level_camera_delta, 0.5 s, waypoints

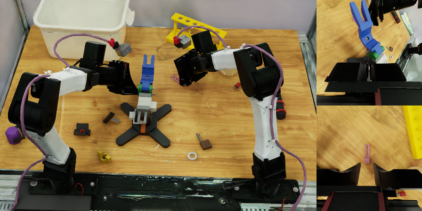R 101 1155 1102, -46 72 52, 75 0 66, 39. L -76 1067 968, 76 51 40, 63 -45 -63, 0. Camera 1199, 0 77 64, 100 0 0

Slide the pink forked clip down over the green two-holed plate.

R491518509502499501501 L504491501503502498500
